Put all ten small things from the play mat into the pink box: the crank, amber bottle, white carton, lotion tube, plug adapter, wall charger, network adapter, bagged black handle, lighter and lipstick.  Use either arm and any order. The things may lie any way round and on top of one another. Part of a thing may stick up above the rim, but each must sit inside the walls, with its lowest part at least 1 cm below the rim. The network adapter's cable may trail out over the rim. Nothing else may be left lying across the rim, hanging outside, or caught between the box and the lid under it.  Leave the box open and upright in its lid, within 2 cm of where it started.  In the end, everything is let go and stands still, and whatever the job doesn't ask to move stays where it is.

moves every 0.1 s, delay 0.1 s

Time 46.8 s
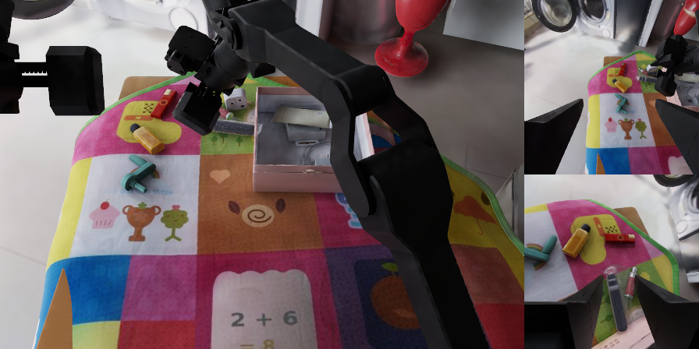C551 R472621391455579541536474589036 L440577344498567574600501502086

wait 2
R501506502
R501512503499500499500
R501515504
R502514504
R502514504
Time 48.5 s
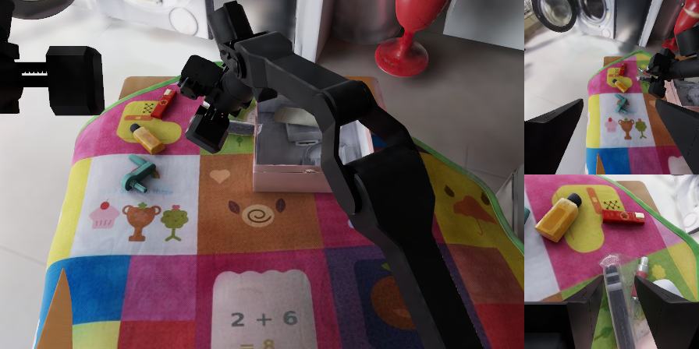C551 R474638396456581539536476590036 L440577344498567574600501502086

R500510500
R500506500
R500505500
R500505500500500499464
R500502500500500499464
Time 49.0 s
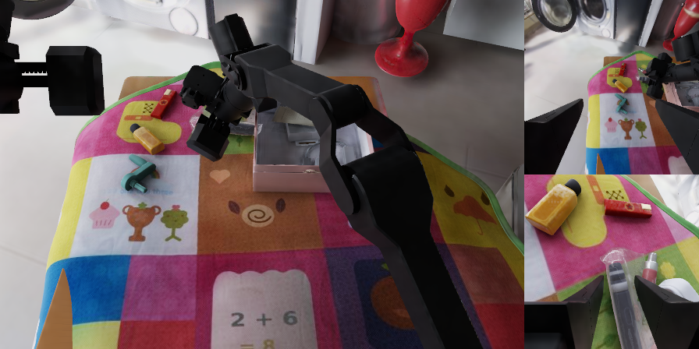C551 R474643395456581539536476590021 L440577344498567574600501502086

R499499500500500500479
R500500500500500500484
R500499501500500500484
R500500500500500500484
R500493500
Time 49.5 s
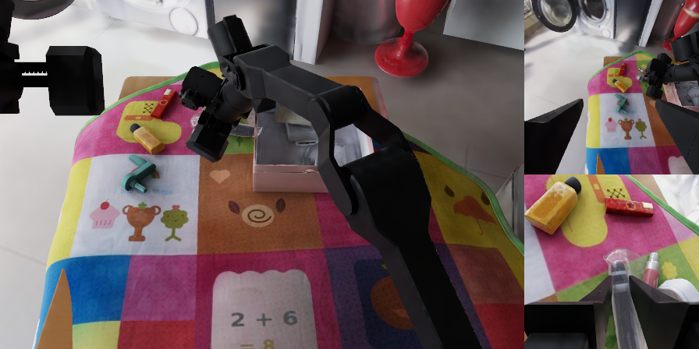C551 R474643395456581539535476590016 L440577344498567574600501502086

R500488500501500501490
R500483500
R500484501
R500484500501500500490
R500484500
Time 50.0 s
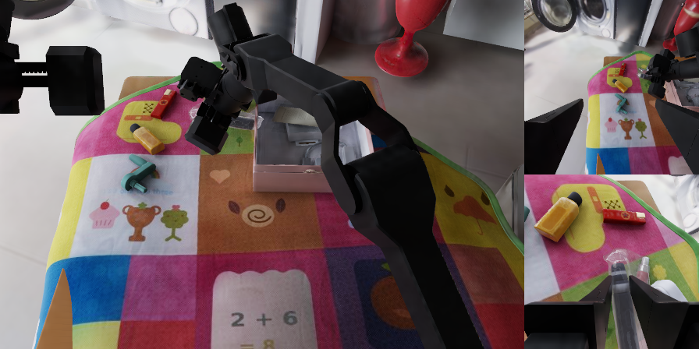C551 R474636395456580540536475590016 L440577344498567574600501502086

R499484500502500501490
R500484500
R500485500502500501490
R500484500
R500485500502500502490
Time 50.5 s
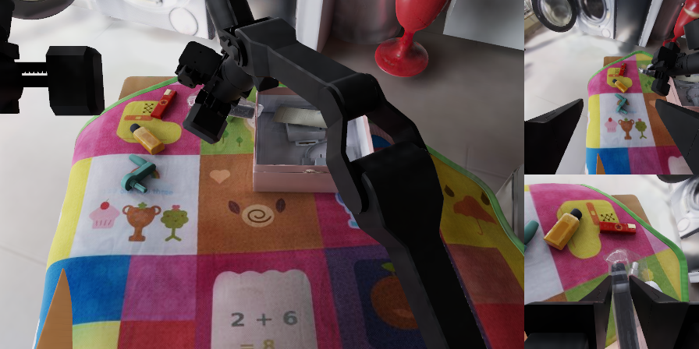C551 R474629396455579542536473589016 L440577344498567574600501502086

R500483500503500502490
R500485500
R500484500502500501490
R500483500503500502490
R500488500
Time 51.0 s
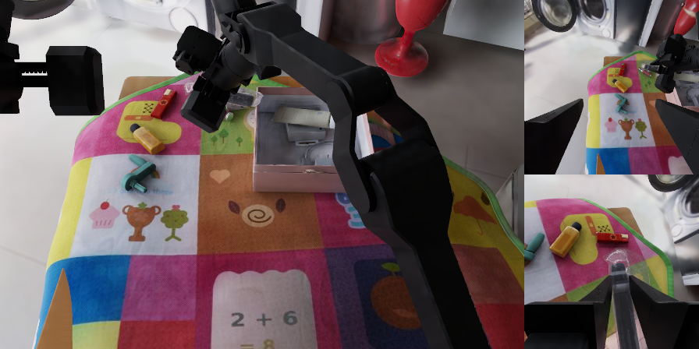C551 R473621395452575545536470588016 L440577344498567574600501502086

R500492500
R501495500
R500497500
hold
hold
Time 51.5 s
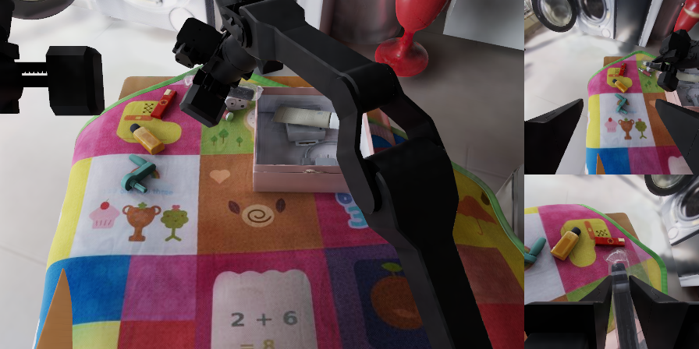C551 R473619396452575546537470588016 L440577344498567574600501502086

hold
R501499500500501500490
R504499500499504502490
R507501500497509504490
R511500500495513506490
R514500499494517507490
R518499499493520509490
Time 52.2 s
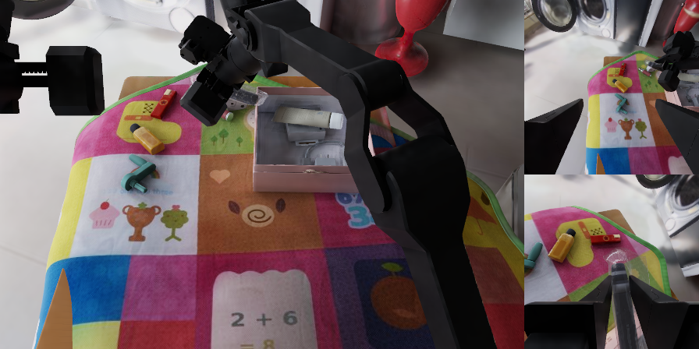C551 R477619395454574549553478582016 L440577344498567574600501502086

R520500497492522510490
R522501496492523512490
R523502494493525513490
R524502492493526514490
R525502491493526514490
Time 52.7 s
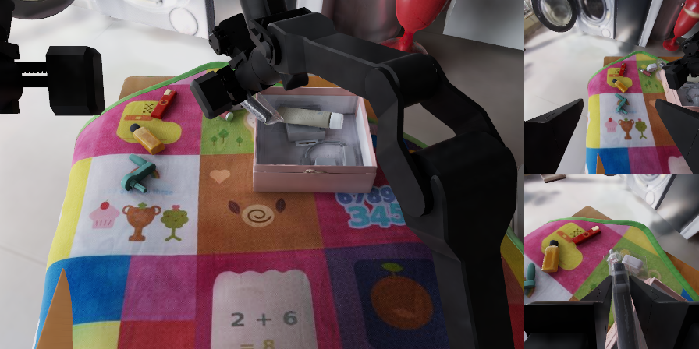C551 R488619393462573557584501554016 L440577344498567574600501502086

R525503490493525514490
R524504488494524514490
R523503488495523514490
R521503488496521513490
R519503489497518511490
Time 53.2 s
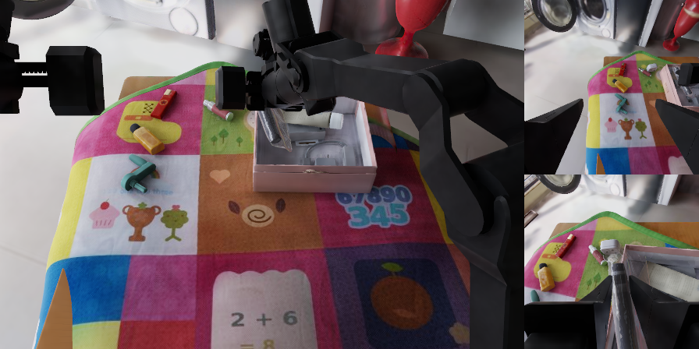C551 R500621387470571564595527515016 L440577344498567574600501502086

R515503491498514509490
R511502493498510507490
R506500496499506504490
R503499498500503502490
hold
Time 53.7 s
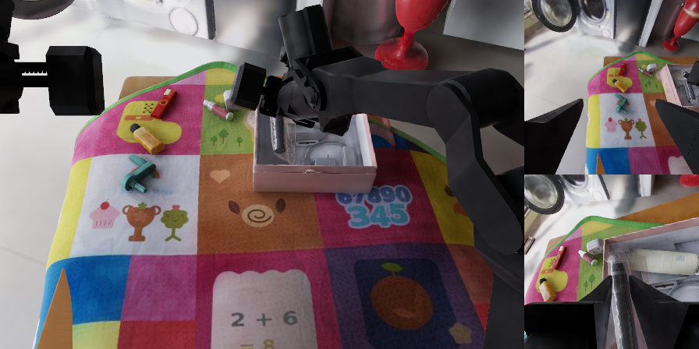C551 R505621384474570566593536499016 L440577344498567574600501502086

hold
hold
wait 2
R499507501495498500490
R499513502490496500490
R499514503488495500490
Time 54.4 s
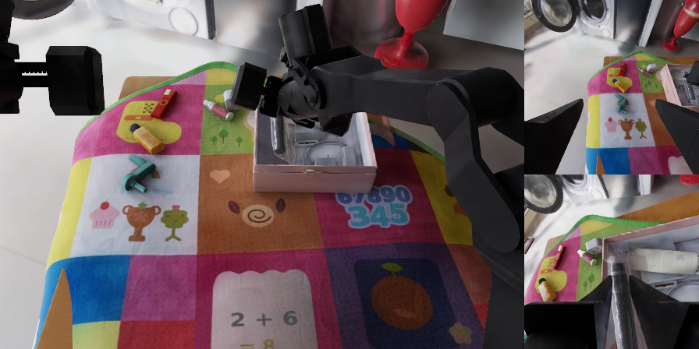C551 R505624385472574561593536498016 L440577344498567574600501502086

R499514503488495500490
R499515503487495500490
R498514502488495501490
R499514501493497501490
R499515500
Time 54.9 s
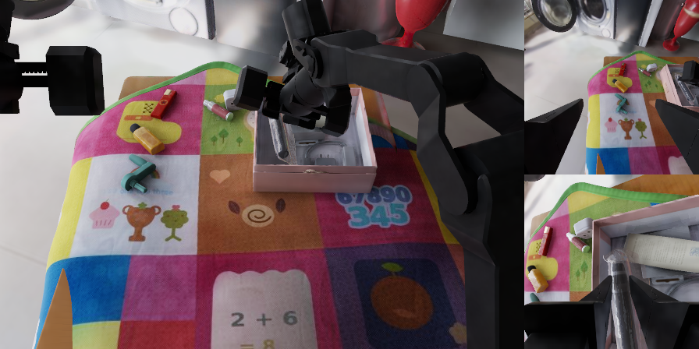C551 R505631386468584544593536498016 L440577344498567574600501502086

R499514500
R500509500
R499506500
R499507500
R500505500500500500516
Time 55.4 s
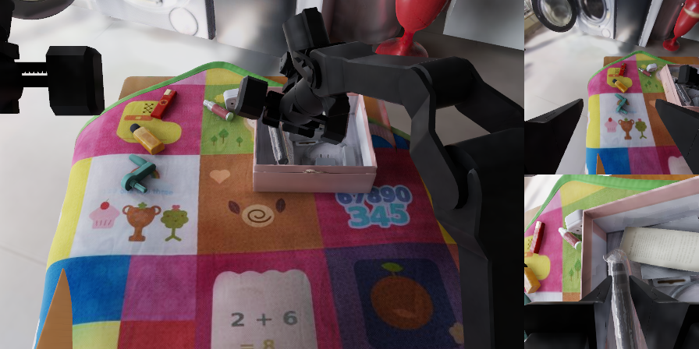C551 R504635385468584544593536498016 L440577344498567574600501502086

R500502500500500500516
R500500500500500500515
hold
hold
hold
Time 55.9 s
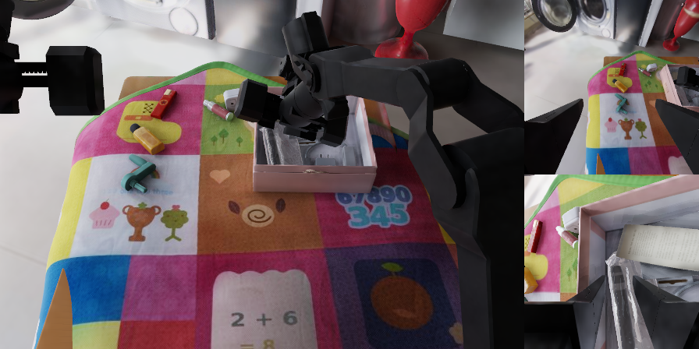C551 R504636385468584543593536498031 L440577344498567574600501502086

hold
hold
R500494500
R500488500
R499484500
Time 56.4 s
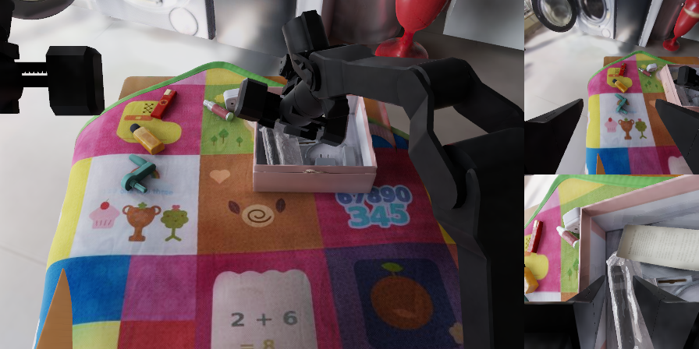C551 R504634385468584543593536498031 L440577344498567574600501502086

R500485500
R500485500
R500485500
R501488500500500499540
R500491500500499500540
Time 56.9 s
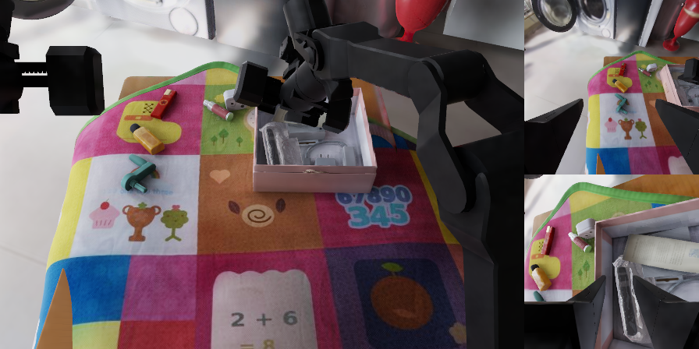C551 R504627385468584543593536498045 L440577344498567574600501502086

R500496500500499500540
R500498500500500500519
R500499500500500500505
hold
hold
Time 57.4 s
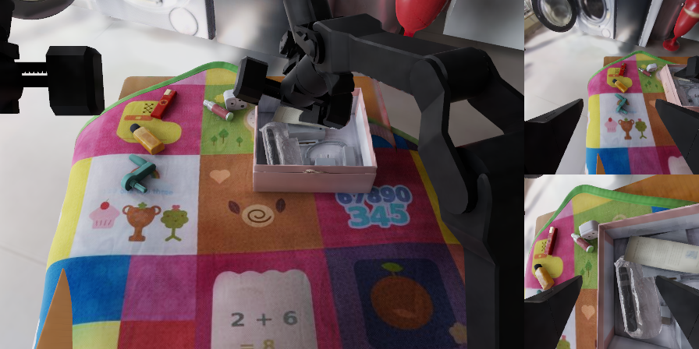C551 R504626385468584543593536499086 L440577344498567574600501502086

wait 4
R504496500501501500500
R514486499503501499500
R528470497506501497500
R542457494508502495500
R553448488510503494500
R559444481512504492500
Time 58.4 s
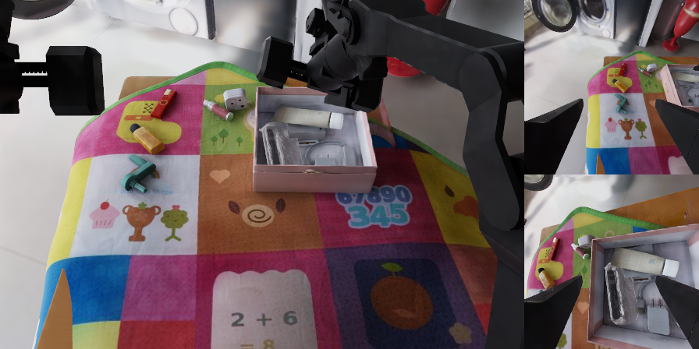C551 R520609383473580553595532500086 L440577344498567574600501502086

R563443472513504490500
R563444464513505489500
R560449458512505489500
R555456455511505489500
R548464453509505488500
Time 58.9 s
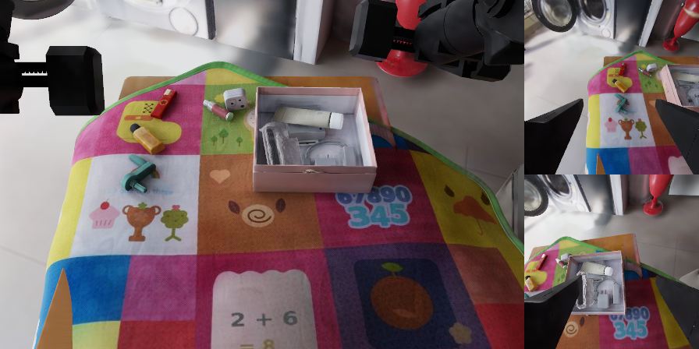C551 R551582366492570571599515497086 L440577344498567574600501502086

R540471455508506489500
R531478461506505491500
R522485471504503493500
R512492482502502495500
R505498493
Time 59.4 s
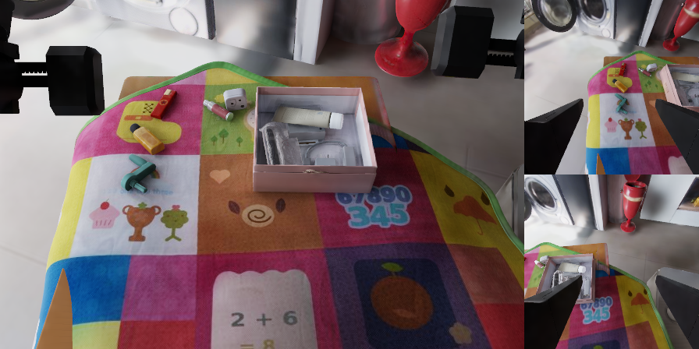C551 R565571349506562578600501491086 L440577344498567574600501502086

hold
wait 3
L500500502
L501500508
L502500516499501500500
L502501525498502501500
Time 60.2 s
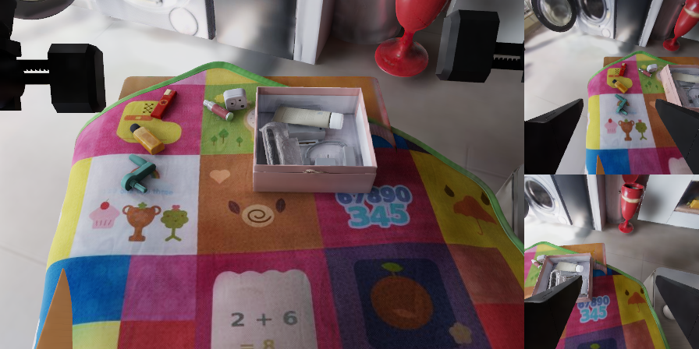C551 R565571349507562578600500491086 L440577347498567574600501502086

L503503533497503501500
L504506540497504501500
L506509545497504500500
L506515549496505501500
L507521552496505501500
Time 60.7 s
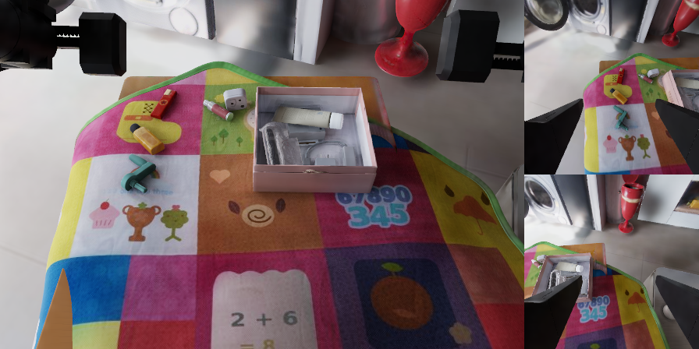C551 R565571349507562578600500491086 L442582368502572570600502496086

L508527554496505501500
L508532554496505501500
L509538552496505501500
L509542549496505501500
L509545545496505500500
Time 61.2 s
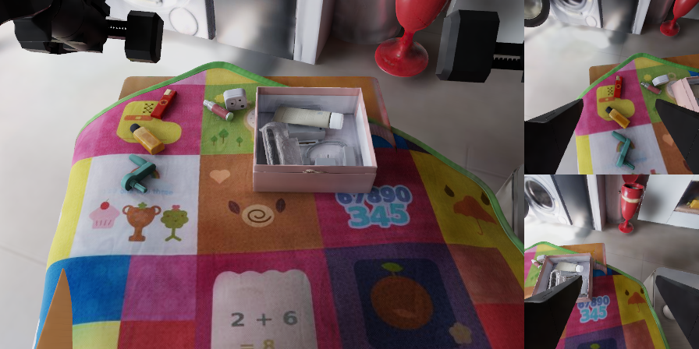C551 R565571349507562578600500491086 L446600393506577563599502487086

L510547540496505500500
L509548533497504501500
L508545528497504501500
L506540523498503500500
L506532517498502500500
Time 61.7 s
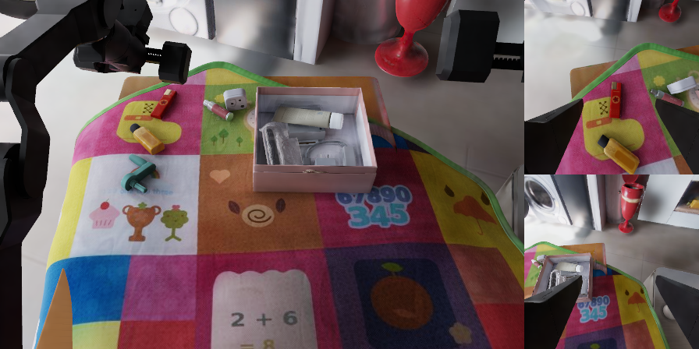C551 R565571349507562578600500491086 L451624409510581558598502480086

L504525511499502500500
L502515506
L501506503
hold
hold
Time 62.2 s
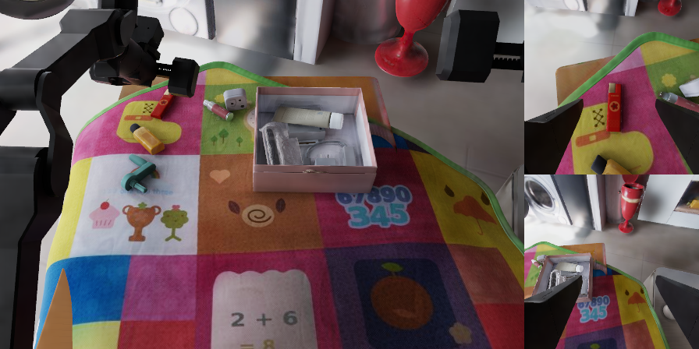C551 R565571349507562578600500491086 L452631412512581557598501478086

hold
hold
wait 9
L499506500499501500460
L498511501500501500460
L498515501500502501474
